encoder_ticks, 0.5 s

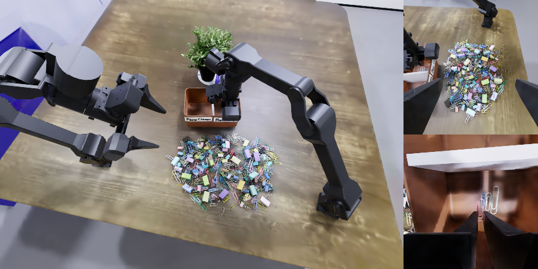R joints -21 140 130 -81 0 -47, 273 -17 66, 0 0 -100, 98 20 0, 5. L joints -1 52 67 -55 -1 1, 31 138 292, 10 -77 -64, -99 -11 -2, 86. Camera -152 -6 675, 43 10 -90, 20 -98 -1
1809,3636,3531,1126,2049,1516,5,2038,2643,2816,1426,2037,2054,86

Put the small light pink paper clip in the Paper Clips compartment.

1810,3677,3537,1129,2050,1516,17,2038,2643,2816,1426,2037,2054,86
